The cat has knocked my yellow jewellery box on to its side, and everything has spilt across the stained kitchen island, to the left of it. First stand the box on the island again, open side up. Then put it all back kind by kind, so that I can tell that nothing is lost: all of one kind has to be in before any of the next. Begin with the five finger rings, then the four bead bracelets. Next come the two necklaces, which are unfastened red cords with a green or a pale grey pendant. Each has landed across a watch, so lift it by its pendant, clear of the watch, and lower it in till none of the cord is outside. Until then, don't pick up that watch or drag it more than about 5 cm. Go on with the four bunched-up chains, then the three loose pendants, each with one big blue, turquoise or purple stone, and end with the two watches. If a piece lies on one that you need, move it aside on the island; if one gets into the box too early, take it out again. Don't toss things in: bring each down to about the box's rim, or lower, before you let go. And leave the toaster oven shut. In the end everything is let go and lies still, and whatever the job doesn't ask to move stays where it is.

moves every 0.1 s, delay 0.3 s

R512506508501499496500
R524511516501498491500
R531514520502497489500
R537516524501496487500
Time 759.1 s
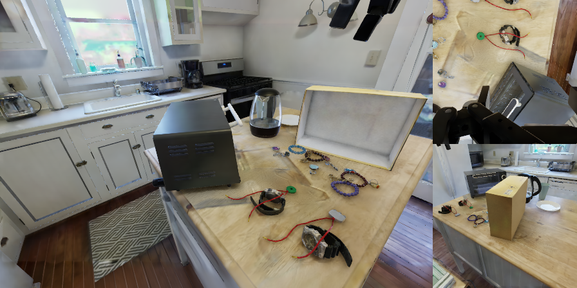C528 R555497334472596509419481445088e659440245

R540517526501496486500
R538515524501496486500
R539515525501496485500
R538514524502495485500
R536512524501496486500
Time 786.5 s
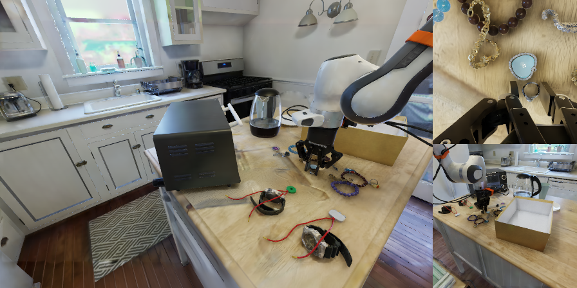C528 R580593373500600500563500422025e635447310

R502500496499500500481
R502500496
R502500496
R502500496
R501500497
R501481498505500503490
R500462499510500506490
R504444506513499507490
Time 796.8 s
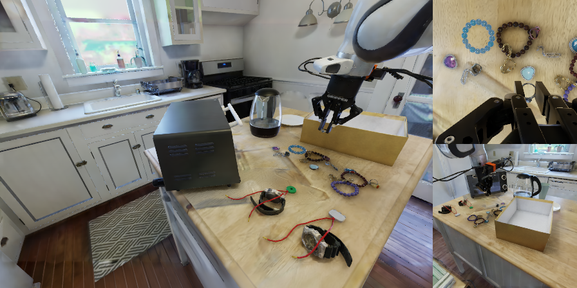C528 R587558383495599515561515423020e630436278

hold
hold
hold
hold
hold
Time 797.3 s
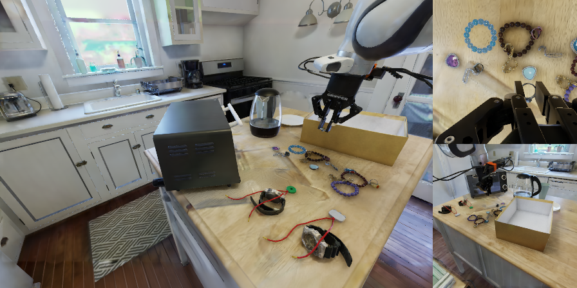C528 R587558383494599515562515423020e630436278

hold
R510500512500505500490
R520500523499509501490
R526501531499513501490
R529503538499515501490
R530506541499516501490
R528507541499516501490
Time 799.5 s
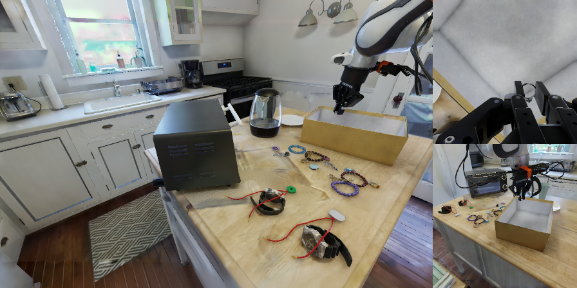C528 R624560423497599515504515401020e646445307

R498532511501504498490
R498530509501503498490
R499528509501503498490
R500526509502502498490
R500524509502502497490
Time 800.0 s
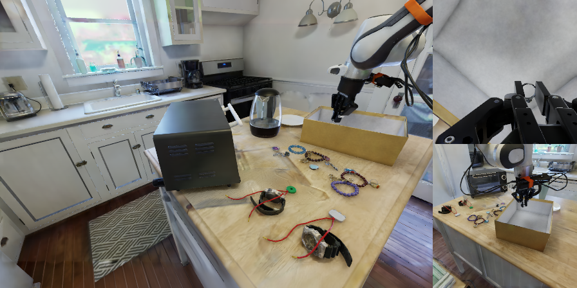C528 R625569426496599513496513401020e648450314

R500523508502502497490
R499523507502502497490
R499522507502501498490
R499519507502501498514
R500517507502501497513
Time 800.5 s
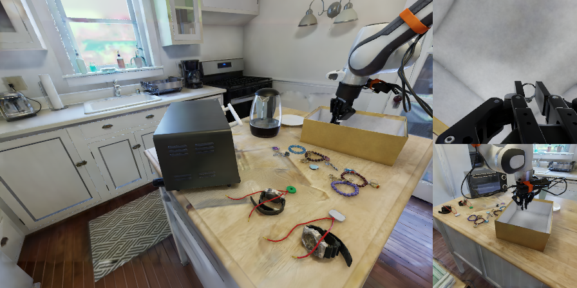C528 R625574427496599513494513401020e649452317

R500515507502501497513
R499514507502501497505
R499514506502501497500
R499514506
R499513505
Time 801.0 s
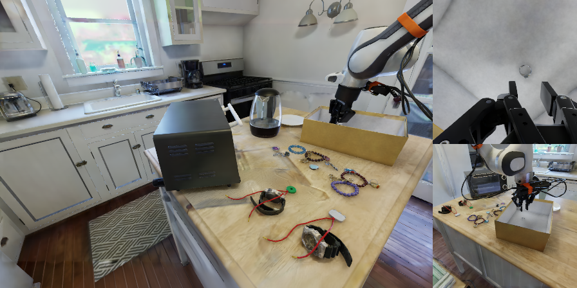C528 R625575427496599513493513401033e649453318

R499509504
R500504503
R501500502
R501497500
R501497499
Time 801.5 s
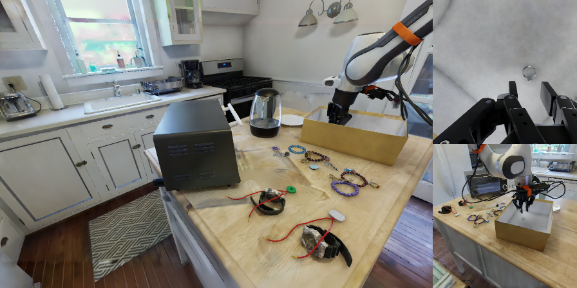C528 R624579428499599514493514401033e648454320

R500498498
R500498498
R500499497
R500499497
R500499497
R500499497
R500499497
R500499497
R500499497
R500499497
R500499497
R500499498
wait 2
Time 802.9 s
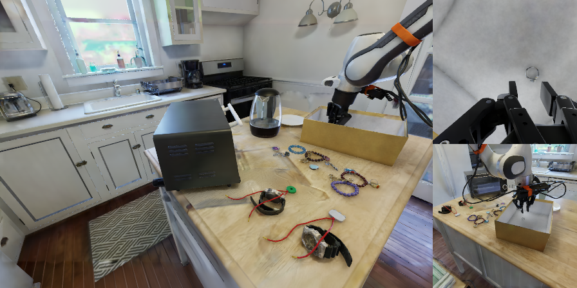C528 R625579429499599515493515401033e648455320

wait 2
R498480497500503501500
R497459494502506502500
R491445483501513504500
R486439471500519505500
R481453460499521505500
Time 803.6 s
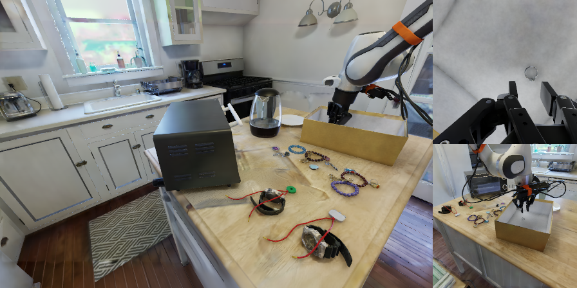C528 R625577429499599516492515402033e647453319

R479469453498521505500
R480484454498518504500
R479496454498517504500
R478501455498517505500
R478503459499517505500
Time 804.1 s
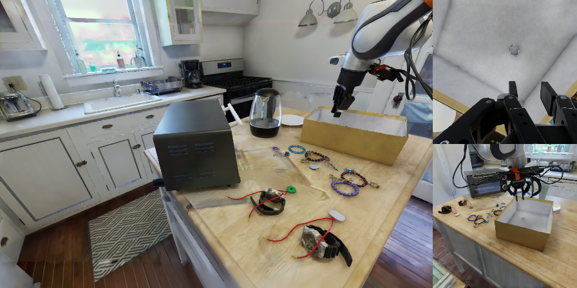C528 R619559420498599517470516406033e643444305

R477506461500517505500
R476509461501518505500
R477510465501517505500
R478517467501517505500
R480522469501517506500
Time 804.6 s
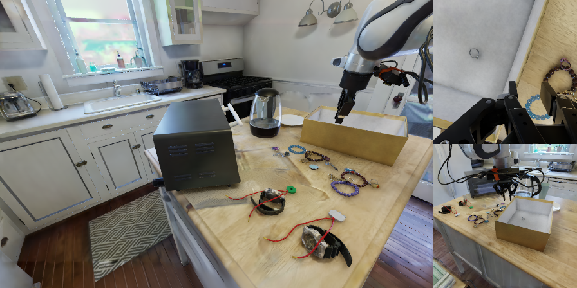C528 R612561404498599514451511414033e639439295

R482524473501516506500
R485531481500513504500
R488537488499511503500
R490540495498508502500
R492539501496505501500
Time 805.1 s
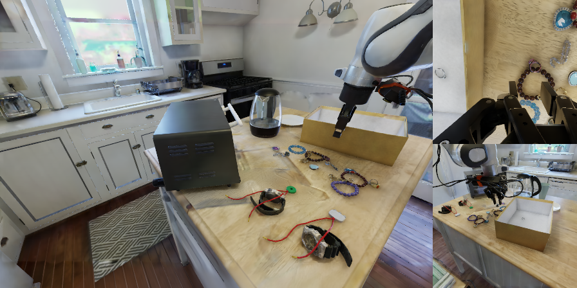C528 R605570390497599513433508426033e636438291

R493536506495502501500
R494530510495501500500
R494526513496500500500
R494518514497500500500
R494516513497500500500
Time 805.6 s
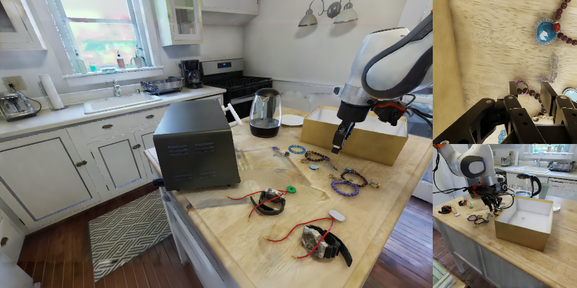C528 R604581385498600509428504431033e637440297

R495514512497500499500
R496514511496500499500
R496514510496500499500
R496514510496500499500
R497512510497500499500
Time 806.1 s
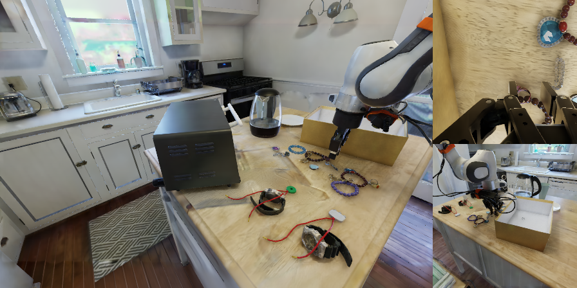C528 R603587386498600505428502431033e638443303

R497510510
R497509510
R497508509498500499500
R498507509
R498506509
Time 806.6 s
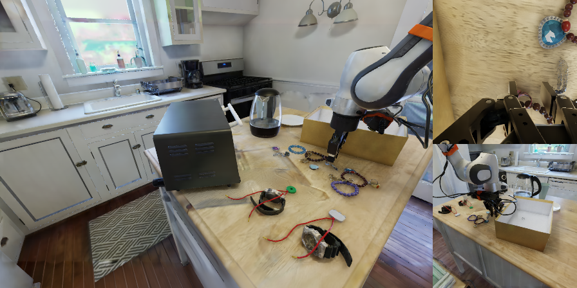C528 R603590386499600502427500431033e638445307

R498505509
R498505509
R498504509
R497504508
R498503506
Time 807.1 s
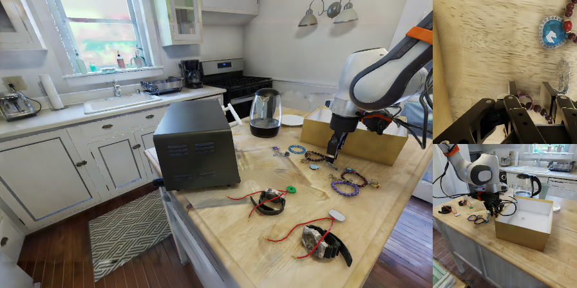C528 R603591386499600501427500431033e638446308

R499502503
hold
hold
hold
hold
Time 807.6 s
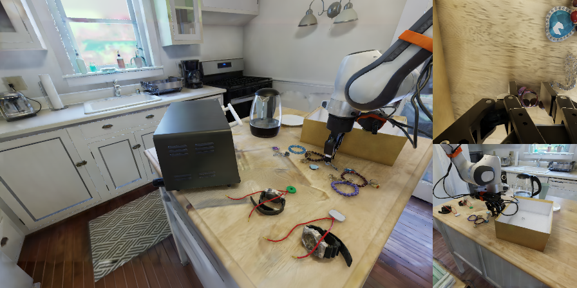C528 R602592388500600500427500431033e638447310

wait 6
R500499499500500500468
R500499499500500500468
R500499499500500500472
R500499499500500500478
R500499499500500500478
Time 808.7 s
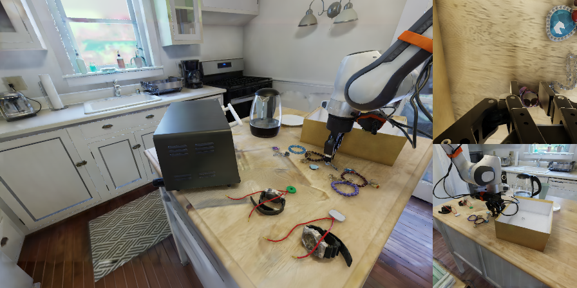C528 R602592388500600500427500431026e638447310

R500499498500500500478
hold
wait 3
R500481501505500502490
R500462502511500504490
R503446506514500504490
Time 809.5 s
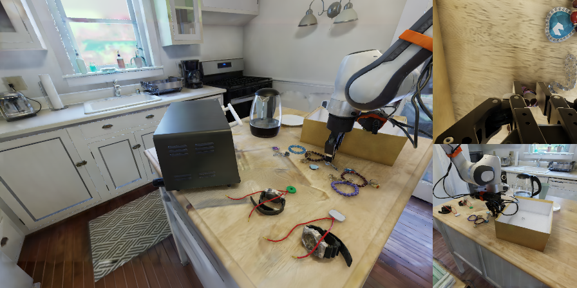C528 R603592388500600500428500431022e637446309

R507437507514499504490
R515436513510499503490
R521439518506498502490
R525444522503498501490
R524447526
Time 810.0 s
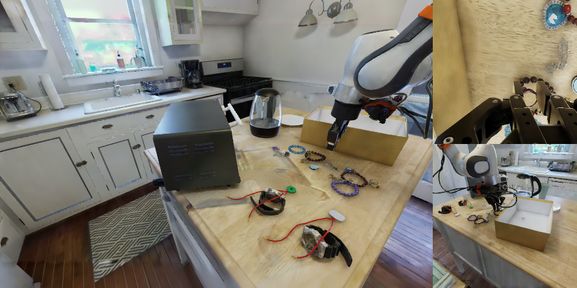C528 R603575391497599513427507432022e637441297

R516464522
R508480516
R503494509499498502490
R500501506498498502490
R500502506499498502490
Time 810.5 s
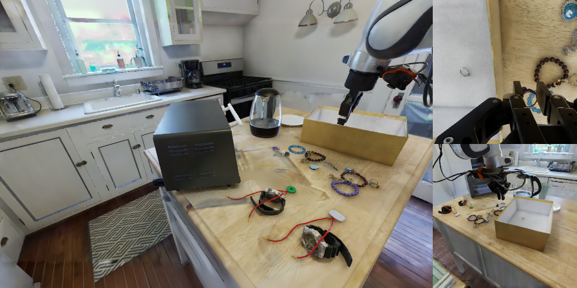C528 R610558397499599517427510433022e636437286

R500503506
R499503505
R499502503
R498501502
hold
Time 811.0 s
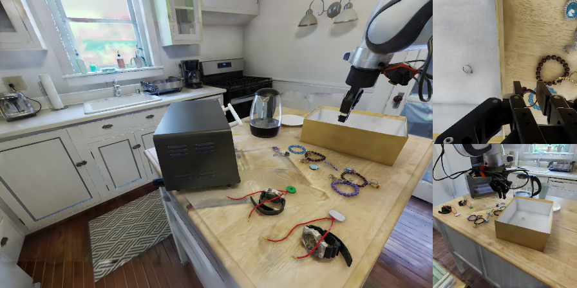C528 R611557398497599515428508432022e637437287

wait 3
R509499510500505500490
R520499521500510501490
R529500532500515501490
R526502527499514501490
R528505529498515500490
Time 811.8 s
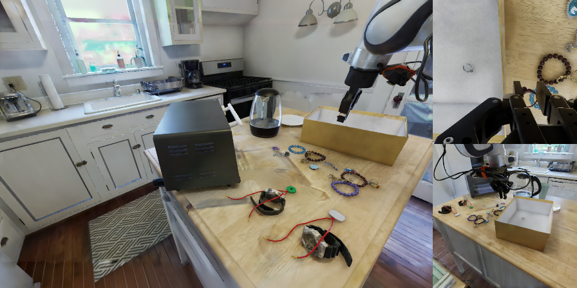C528 R612557400496599515427508432022e637438289

R529506531498516500490
R533506535499517499490
R527505528499514499490
R525516526498514499490
R524526524498516499490
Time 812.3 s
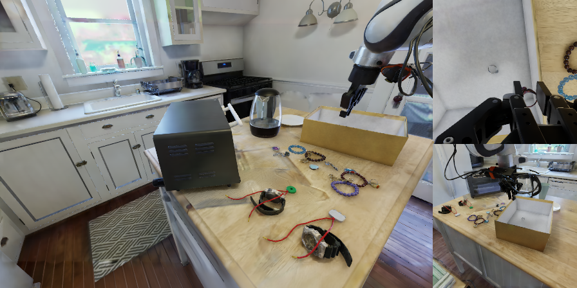C528 R622557412495599516415505447022e641440296

R524532524498517499490
R519527520499514498490
R513527516500511498490
R507526511500508498490
R504524507500507498490
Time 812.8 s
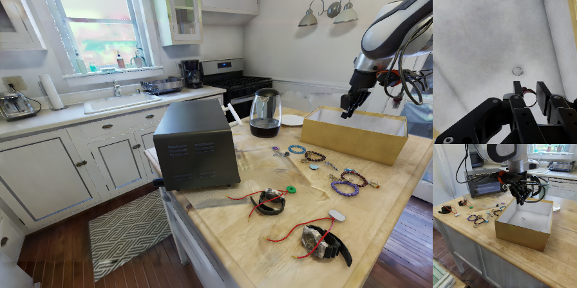C528 R629563419496599515408502461022e643444304

R503522506501506497490
R503519506501505497490
R503516505501505497490
R503513505501504497490
R504512505501504497490
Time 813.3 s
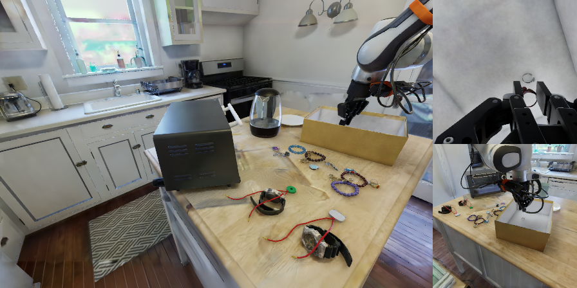C528 R631571421496599513405500468022e645447311

R504512505501504497490
R503512505501504497490
R503510504501503497490
R503507504501502497514
R503504504502502496512
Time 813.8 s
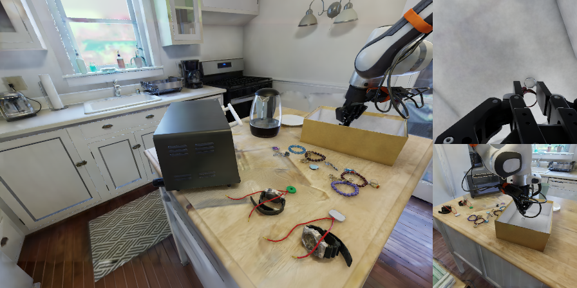C528 R631576421496599513404500472022e645449313

R504502504502502496512
R503502503502502496500
R503502503501502497500
R502502502
R502502501
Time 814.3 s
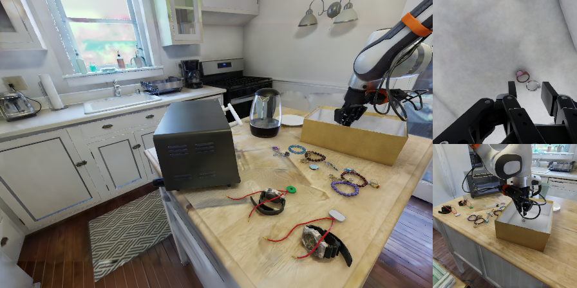C528 R631577422496599513404500473034e645450315

R502501501
hold
hold
hold
hold
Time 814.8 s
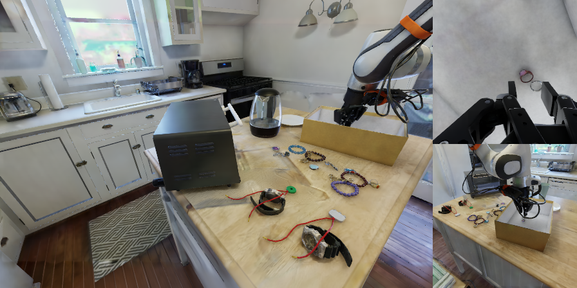C528 R632578422499599514403503474034e644450315

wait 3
R494478498501501500500
R489456497502503501500
R474443490501507502500
R460437480500510503500
R450452473498511504500
R447469470498511505500
R450486468497511505500
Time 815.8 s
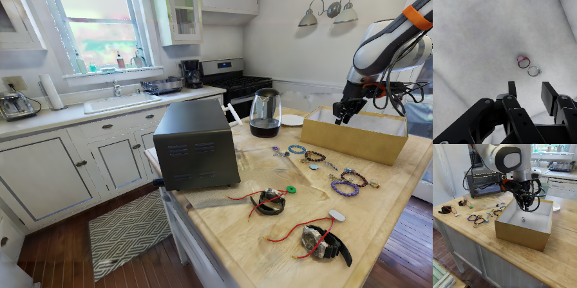C528 R629569424500599517403503478034e643448312

R467496473497508504500
R469501473496508504500
R467502474497509504500
R460503472497510504500
R467501475497507504500
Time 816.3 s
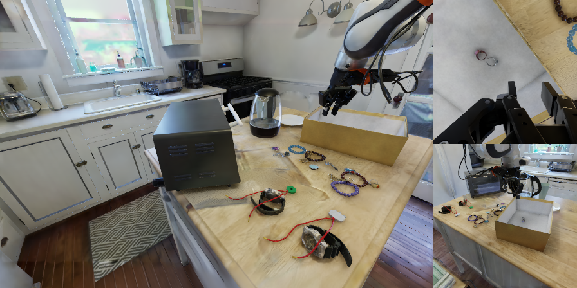C528 R611559419498598518401500489034e638444304

R466504476498507504500
R466507476498508504500
R461511476498510504500
R469509480499507504500
R468512481499507504500
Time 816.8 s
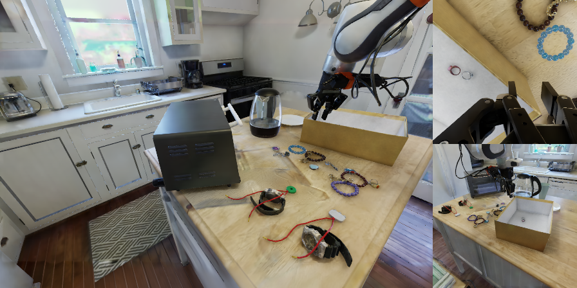C528 R597561413497599516400497500034e634444304

R467516482499508504500
R463520481498509504500
R470516484498507503500
R470519484498507502500
R470522486499508502500
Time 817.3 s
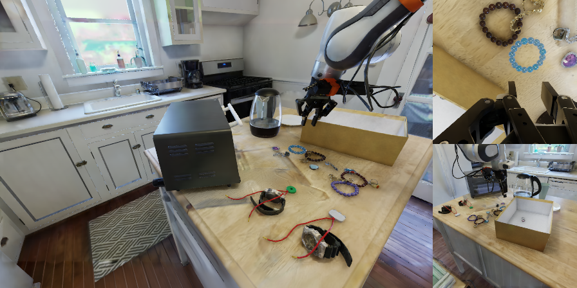C528 R586565409495599515401493509034e632444304

R466526485499509502500
R475521488499506502500
R482527491496504500500
R490529495495503498500
R493531498494503497500
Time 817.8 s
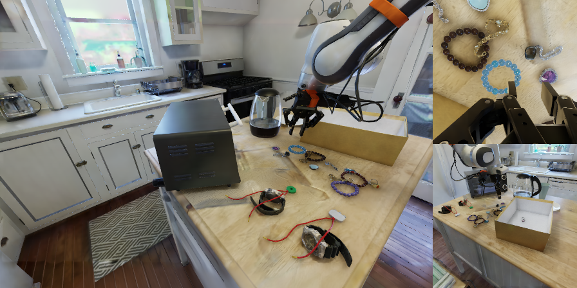C528 R573572403493599514402491518034e628447308

R493530498494502497500
R495523498494501497500
R497518499494501497500
R500514499495501497500
R502508500496501497500
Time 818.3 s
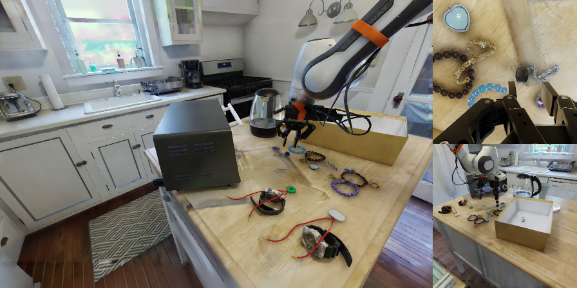C528 R568583401495599509403493522034e624451313

R502507499496500497500
R502506498496500497500
R502506498496500497500
R502506497496500497500
R502506497497500497500
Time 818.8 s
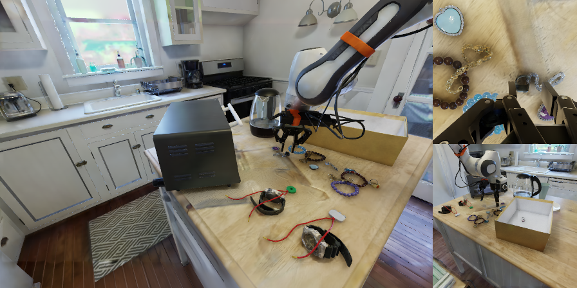C528 R567588401496600505403495523034e623455318

R502506497497500497500
R502505497497500498500
R502505497497500498500
R503503498497500498500
R503502498497500498500
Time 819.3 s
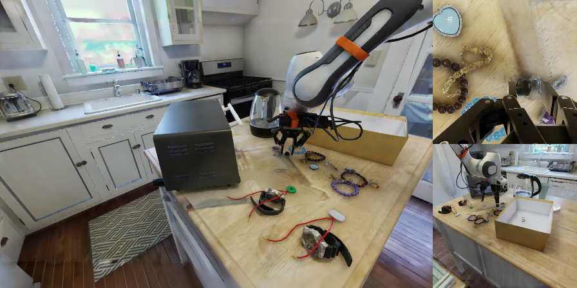C528 R567591401498600503403497523034e622456319

R503501498497500498500
R502500497498500498500
R502500497
R502499496
R503499496
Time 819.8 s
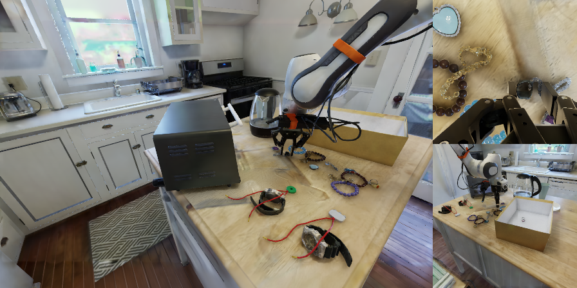C528 R567592401498600502403498523034e621457320

R502499497
R502499498
hold
hold
hold
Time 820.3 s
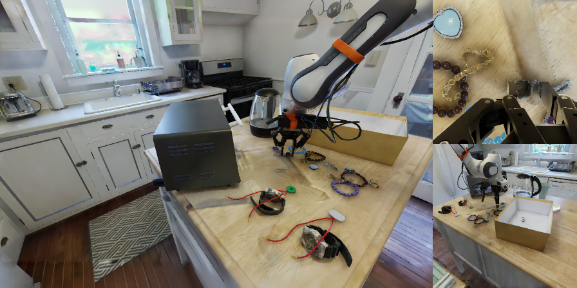C528 R567592401500600501403499523034e621458320

R502498499
R504498499
R504498499
R503498499
R502498498500500500466
R502497498500500500466
R502498498500500500470
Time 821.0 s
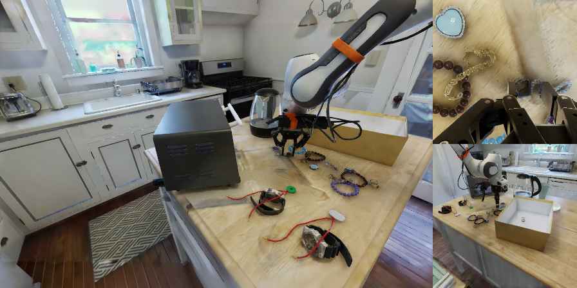C528 R568592401500600500403500523034e621458320

R502498498500500500471
R502498498500500500471
R502499498499500500472
R502499497
R501500498
hold
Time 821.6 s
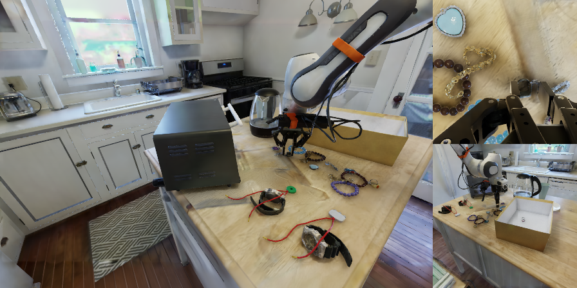C528 R568592401500600500403500523029e621457320

hold
R501481499505500503490
R501462500510500506490
R506445503513500507481
R511435504513500507484
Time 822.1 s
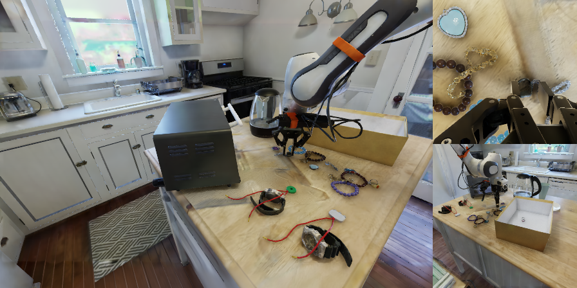C528 R568591401501600500403501523024e622456319

R520435505509500506485
R526439508505499504485
R530444511503498503490
R532447512
R520464508
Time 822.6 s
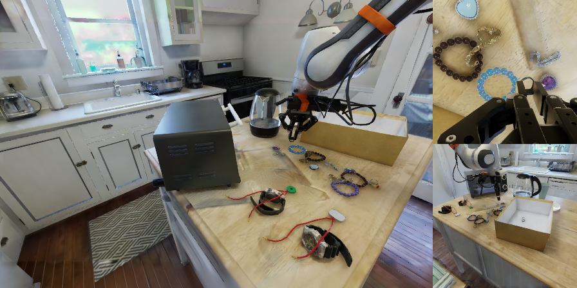C528 R572573404496599513403493524016e626448309

R509479504
R498492501
R494499500499498502490
R494501500499498502490
R493500501499498502490
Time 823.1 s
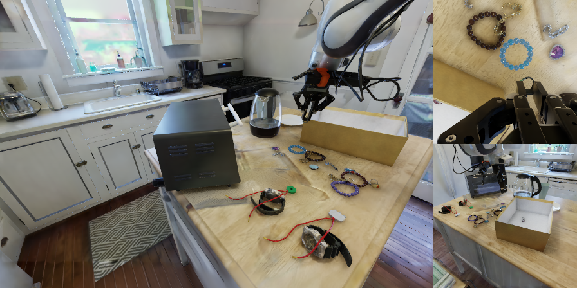C528 R583557408496599515403492524016e631442300

R494500501
R495500502
R496500502
R497500503
R498500503
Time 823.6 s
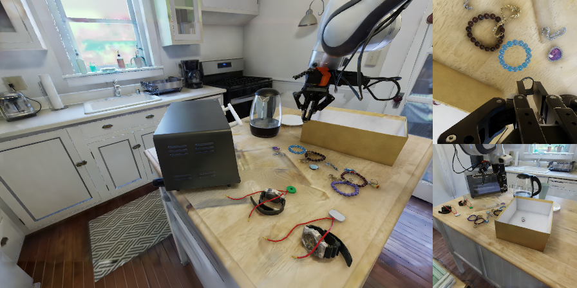C528 R582557407495599514403492523016e631442300

R499500503
R500501503
hold
hold
hold
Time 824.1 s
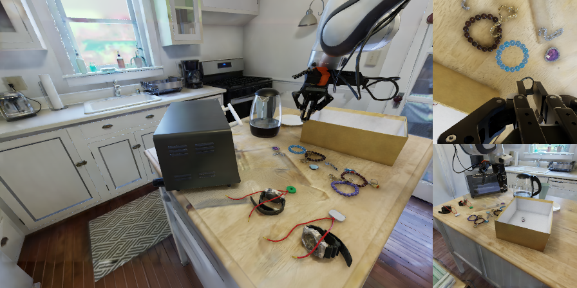C528 R581557407494599514403491522016e631442300

hold
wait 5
R513499506
R527499512
R539499518501501499490
R535500517
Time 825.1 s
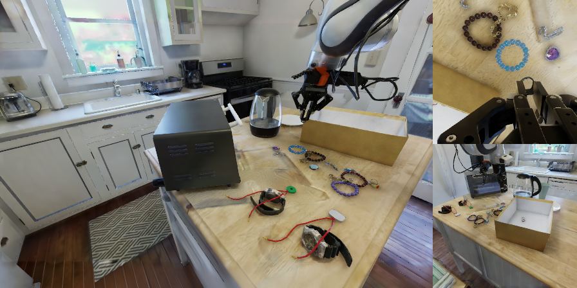C528 R582557408494599514403491522016e631443301

R535500518
R535501519
R538501521501500499490
R532502518
R533502519
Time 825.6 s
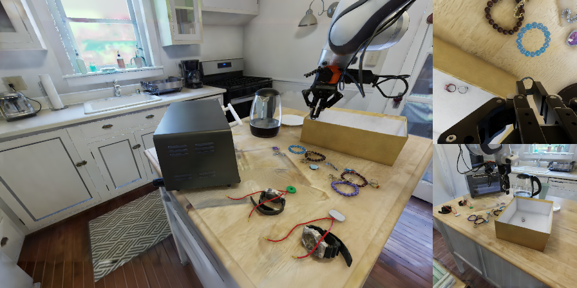C528 R594557413495599515403492523016e633443302

R534503520500500499490
R539503522
R532503519500501499490
R530513518
R527522517
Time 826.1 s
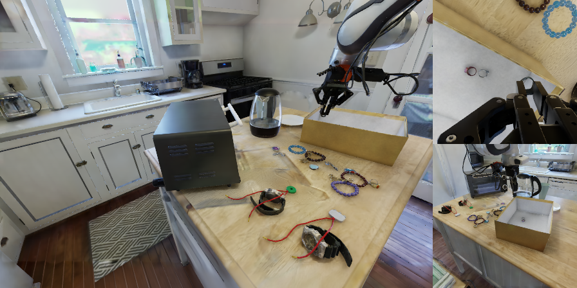C528 R608557420496599515403493523016e636444305

R527529518500500499490
R521526517
R513527515
R506526511
R502524509
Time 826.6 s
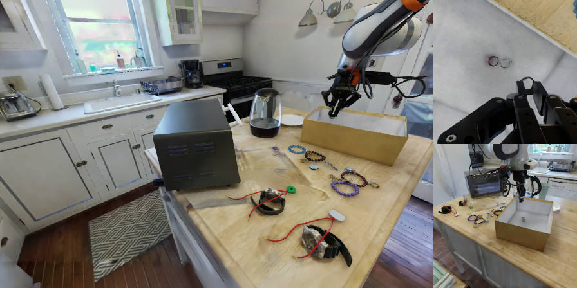C528 R619562425498599514403494524016e638447310

R502522508
R502518507502500499490
R503515507
R503512507
R503511507
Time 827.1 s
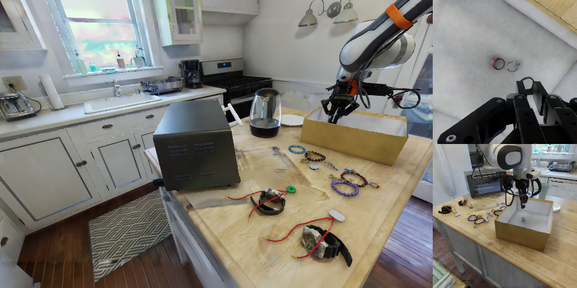C528 R621572427497599513403494524016e639450315

R503511507
R503511506
R502509506
R502506506502500498519
R502503506502500498519
